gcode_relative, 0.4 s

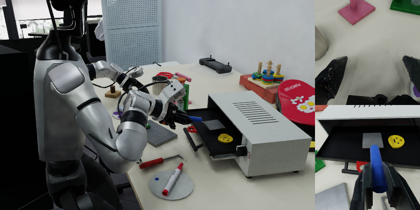R 316 -97 116, 88 6 -46, 2 -99 -10, 15. L 305 293 32, 69 -43 -58, -53 -84 -1, 83. Camera -17 -776 510, 30 85 -42, 94 -33 0

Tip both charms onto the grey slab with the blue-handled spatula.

T1 G91 G1 X0.4 Y0.5 Z0.3 A0.0 B0.0 C0.0 S0.0
